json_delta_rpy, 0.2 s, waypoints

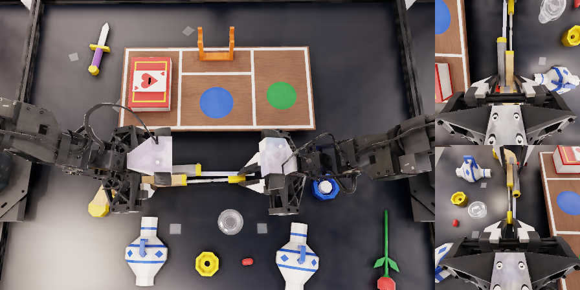R -8 -49 20, -4 75 -66, 100 4 -1, 13. L -3 131 18, 1 -33 -94, -100 -5 0, 39. Camera -131 -2 693, 27 1 -96, 0 -100 -1

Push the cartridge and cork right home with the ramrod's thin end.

{"right": {"position": {"x": -2.7, "y": 10.4, "z": 4.2}, "rotation": {"roll": 0.8, "pitch": 0.1, "yaw": -0.1}, "grip": 0.00}, "left": {"position": {"x": -0.1, "y": 0.0, "z": 0.0}, "rotation": {"roll": -0.1, "pitch": 0.0, "yaw": -0.2}, "grip": 0.42}}
